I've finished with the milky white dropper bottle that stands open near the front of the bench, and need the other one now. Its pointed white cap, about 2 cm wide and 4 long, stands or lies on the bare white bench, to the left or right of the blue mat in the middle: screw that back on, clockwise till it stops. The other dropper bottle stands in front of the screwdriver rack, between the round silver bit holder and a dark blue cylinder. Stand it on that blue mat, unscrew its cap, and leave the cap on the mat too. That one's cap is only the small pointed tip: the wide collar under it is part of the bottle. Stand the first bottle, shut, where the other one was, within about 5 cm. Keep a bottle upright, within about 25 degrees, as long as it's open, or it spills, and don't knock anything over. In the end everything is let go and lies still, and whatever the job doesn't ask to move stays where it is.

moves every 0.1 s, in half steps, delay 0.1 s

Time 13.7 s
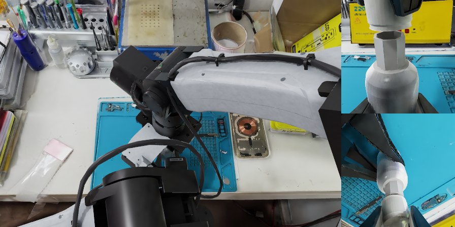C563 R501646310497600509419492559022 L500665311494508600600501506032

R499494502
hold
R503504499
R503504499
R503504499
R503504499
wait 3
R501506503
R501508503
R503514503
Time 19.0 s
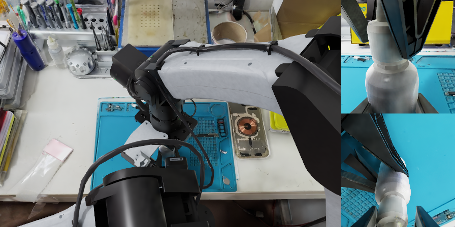C563 R502652311501600497419503559027 L500665311494508600600500506032

R497500501502500501489
R497500503502500501490
R497500503502500501490
R497500503501500503490
R497508503
R497516503
R497514503502546501490
R497514503502594501490
R498512504501632503490
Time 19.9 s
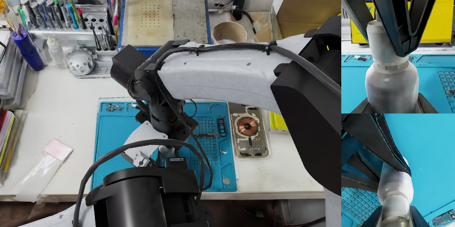C563 R502652311502600497425503566021 L500666311494508599600501506032

R497512503503652503490
R497512503504662502490
R497512503503666503490
R497512503504670502490
R496510505504670502490
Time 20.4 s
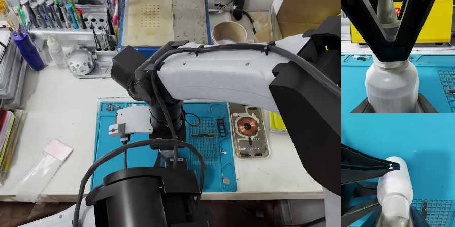C563 R502653309500600498504502600021 L500666311494508600600501506032

R496508505504672502490
R496508505504672502490
R497506505505672503490
R497504505505672503490
R497504505505672503490
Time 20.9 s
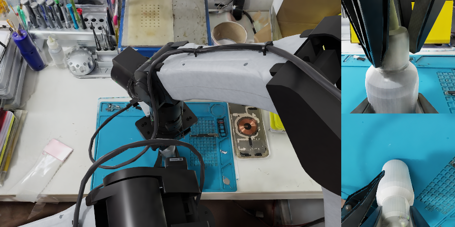C563 R501653309500600499587500550021 L500665311494508600600500506032

R497504505505672503490
R497504505504672502490
R497504505505674503490
R489502510509692504490 L489498504502494505490
R486502516511706505490 L487498505502494510490
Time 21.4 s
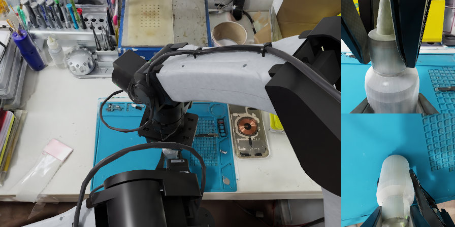C563 R502654307504600498595496470021 L502666310498509600600496502032

R487498518511674505490 L487498505501494512490
R486496520511644505490 L486500502502494514490
R487496523513618506514 L484500501503492517490
R489496524511590505509 L485500500502492519490
R492496523511560505505 L490500498501496512490
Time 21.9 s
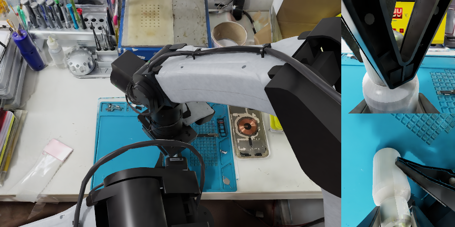C563 R500654307503600498559496419029 L500665311495508600600500505033

R499496517508532502500 L509504500500504491490
R501496518508518502500 L518504499498508481490
R501496518508510502500 L518504499498510479490
R500496515506504501500 L518504499498510481490
R500496515506502501500 L516504499498508486490
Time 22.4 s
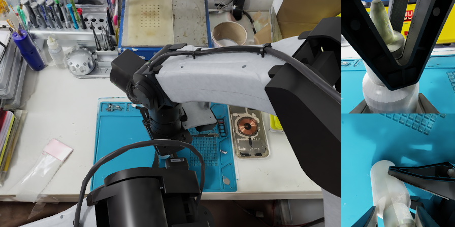C563 R499654308503600498542497409031 L498665311491506599599507509033

R498496514506500501500 L512504499498506490490
R499496513506498501500 L509504500498504495490
R499496513506498501500 L507502499
R498496510506498501500 L504502500
R498496510
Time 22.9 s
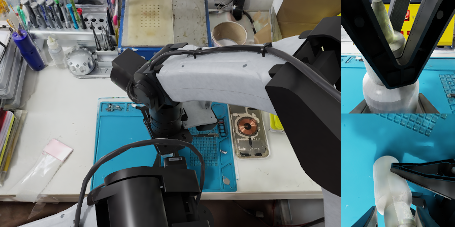C563 R499654309503600499541498409031 L499665311493507600600499507033

R498496508
R499496506
R497496505
R497496505
R497496505
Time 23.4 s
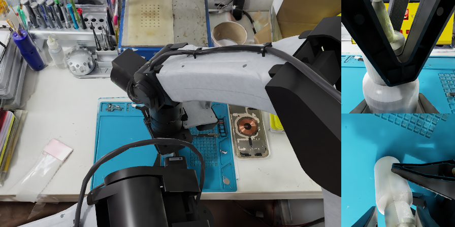C563 R500654309503600500541498409031 L499665311494507600600500506033

R497496505
R498496504
R498496504
R498496504
R498498504
R498498504
R498498504
R498498504
R497498503
R497498507 L499500497500502500536
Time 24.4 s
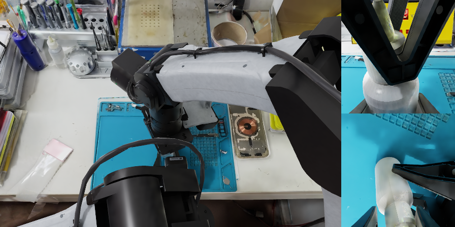C563 R500654309504600500541499409031 L499665311493508600600501506033

R497498512 L499500497500502500536
R500500509 L498498499501500498525
R512508484485498493500 L492496507503496495500
R517514473480496491504 L491496509503494495500
R517516468477496492500 L490496508503494495500
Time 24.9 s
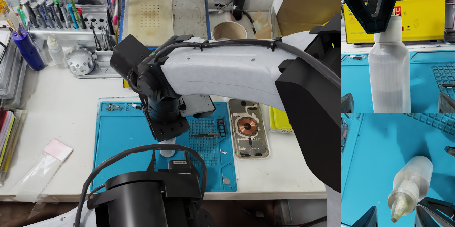C563 R497651318498599511540511409032 L501666310497508600600503503068

R519496463476496489506 L490498507502494496500
R521476455475496488500 L492500503
R521456450475496488505 L497492483502504496500
R524444443473496487500 L500486462501510498500
R527444442475474506500 L503480446501516498500
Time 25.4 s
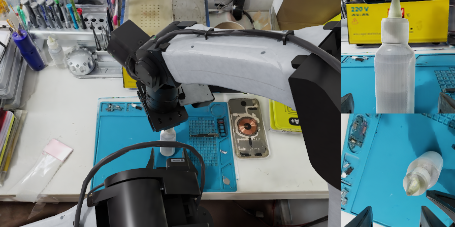C563 R496644321496599514540514409039 L500665310496508600600502504068

R528452440476454524500 L511472437502520496500
R535476457484438539500 L519462440502520492500
R529496476493430549500 L517458444501520489500
R521524503508426554500 L515420463496522494500
R513536524522422557500 L512384479491524500500
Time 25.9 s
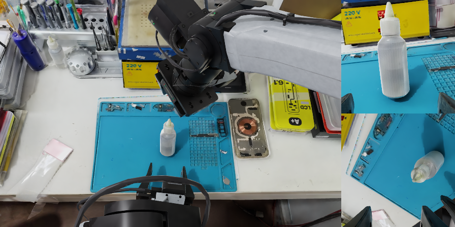C563 R503632324474595518554529421040 L500662299510509599599506489068

R502540529535420554500 L502364505484524506500
R489532534548418553500 L492370523480524515500
R467522524556416550500 L457428551476514524500
R456520515560416546500 L428484570473506534500
R446524503563414540505 L408526579470496537493
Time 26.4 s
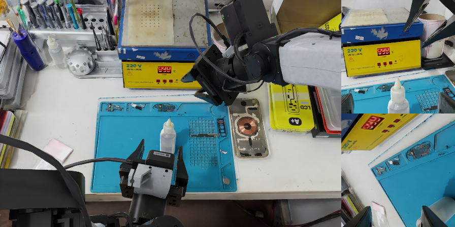C563 R511637336444577530565564459040 L495635304518516597598500482068

R444532492563414536505 L406538580467494533493
R439534480565416532505 L411528578467490524492
R436528472565416530500 L413520579466490515500
R431524464568418529505 L414520577465488513495
R431522459569418527500 L416520578465488508500
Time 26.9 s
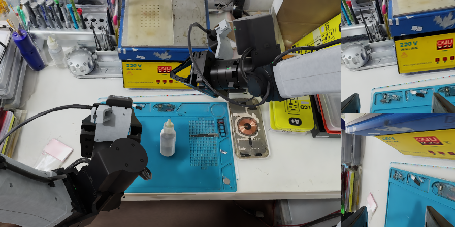C563 R505640342422553533560577520047 L471638322498535594599512498057

R431526453572420526505 L423516581466488502495
R430528446570420526500 L426510585468488498500
R429524443572420526505 L427506587468490492495
R425518443576420526500 L427504587469490490500
R426518441578420527505 L427506587471494487494
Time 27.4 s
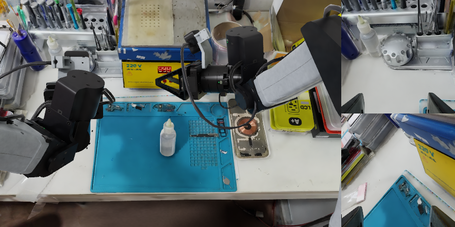C563 R496644343408531522537558572055 L449640340480552583598513515050

R430524437575422528500 L427512587472496485500
R436544433573424527500 L434524580470500484500
R440562430570426526500 L445526576473504483500
R452582427550436521500 L471526568476512480500
R466594427531446514500 L489528563481516480500
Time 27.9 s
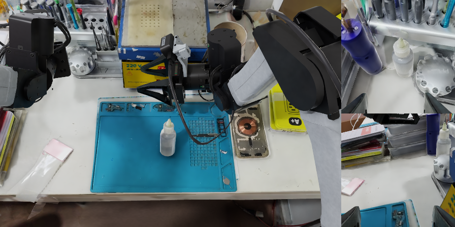C563 R484646343401512502503511599058 L430642358477565573597506525045

R481588427512458508500 L507528547483518484500
R489580433500464504500 L515524538487518485500
R494562436493470501500 L519512522492514490500
R495552438487472500500 L517502515497512492500
R498548437483474499500 L515496509500508496500
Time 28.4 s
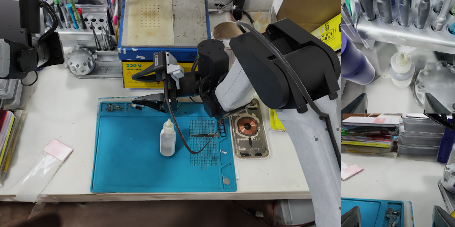C563 R481654342401508493492492599058 L428647365486572567598500520045

R498548437479474497500 L513494510500506496500
R498552437478474496500 L510494511
R498554437476476495500 L510494511
R500548443478478494500 L508492510
R502532457482482496500 L504496506
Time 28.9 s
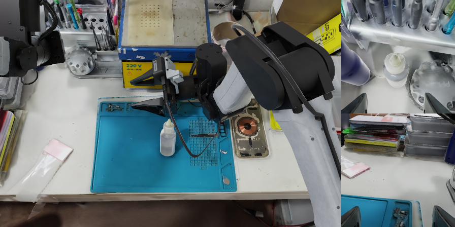C563 R480657338401508488487494599058 L430647366489573568598499518045

R505512474487488499500
R505504485494492499500
R504502491
R503502497
hold
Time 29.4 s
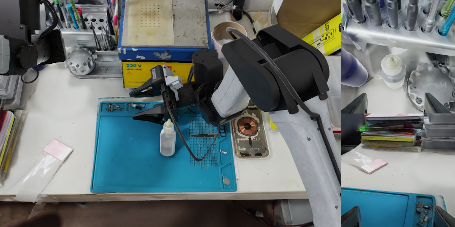C563 R480660334402508480480501598058 L430647366490573567599498517045

hold
hold
hold
L493510515
L487522527
L486530535
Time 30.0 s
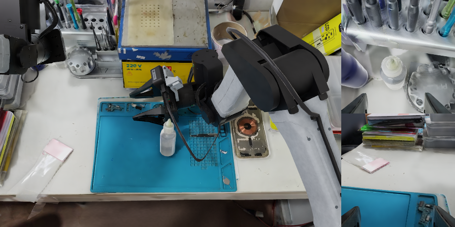C563 R480660333402508480480501598058 L430647367490573567599498517045

L489528534
L495518531
L500504524506502501500
L501500522506502501493
L502502521506502501493
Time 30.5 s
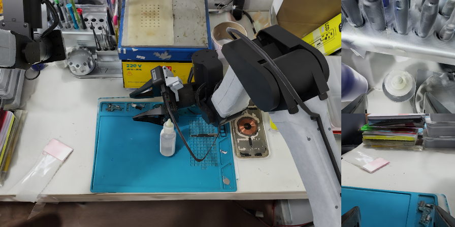C563 R480660333402508480480501598058 L427654372489575566598499518044

L500506520
L500508520
L499508517
L500506520
L500502515
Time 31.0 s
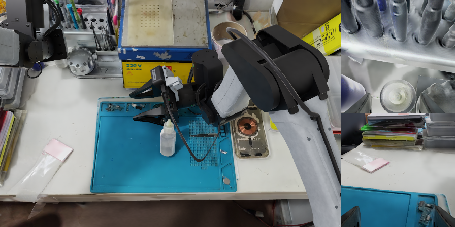C563 R480660333402508480480501598058 L427656374489574566599499517039

L499500511
L501496507
L501496507
L502496505
L502496505
L502496505
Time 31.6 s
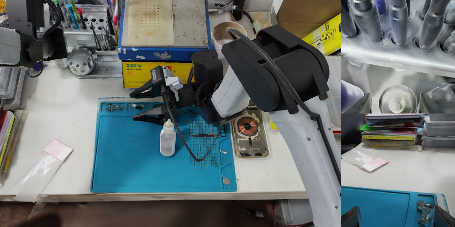C563 R480660334402508480480501598058 L427656376489574567599499517039

hold
hold
hold
hold
L500500500500500500474
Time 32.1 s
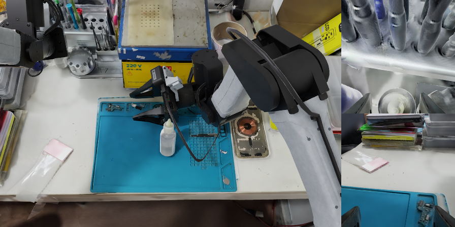C563 R480660334402508480480501598058 L427656376489573568599499517039

L501502498500500500474
L500500500500500500486
L501502498498500499494
L501502498498500499494
L501502498500500500494
L495480497500500500504
L491460496
L487440494
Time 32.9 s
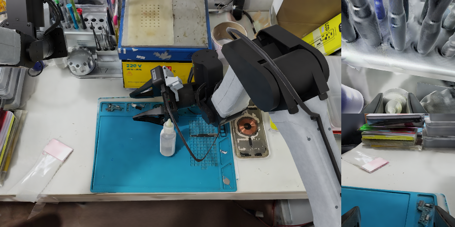C563 R480660334402508480480501598058 L427656376490573568599499517020

L485420491
L489394471
L498380448504502500500
L512408408503508499500
L523454374498514499500
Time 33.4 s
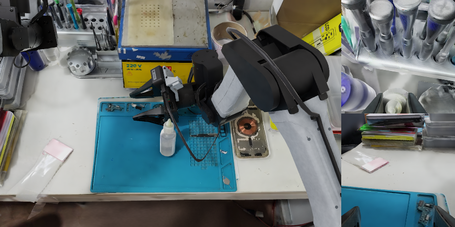C563 R480660334402508480480501598058 L425642373490572569599498517020

L552500368493524501500
L578518379493532501500
L605510407500540500500
L616502421505544498500
L616496430508546497500
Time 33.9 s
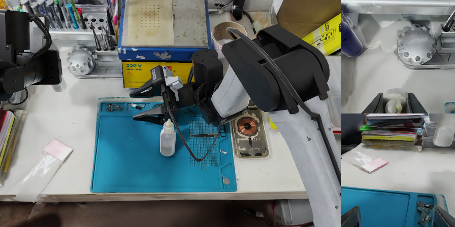C563 R480660334402508480480501598058 L437642349501576566600499500020

L613498431508546497500
L612498430507548499500
L607500430508548497500
L592508439508542497500
L577516448508536497500
